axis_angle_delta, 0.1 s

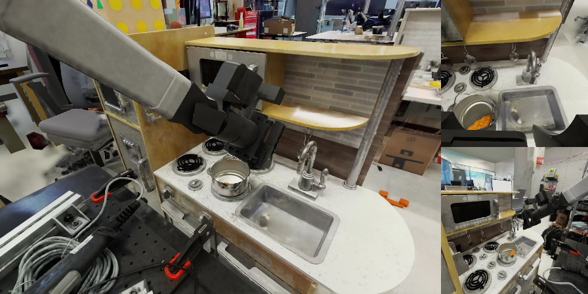R 554 -101 274, 79 -6 -60, -8 -100 -1, 60. Camera 202 -311 575, 62 57 -54, 66 -75 -4

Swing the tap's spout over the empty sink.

position: -2.1 1.3 -0.9; rotation: -0.01 0.83 0.56 5.6; gripper: 6.0
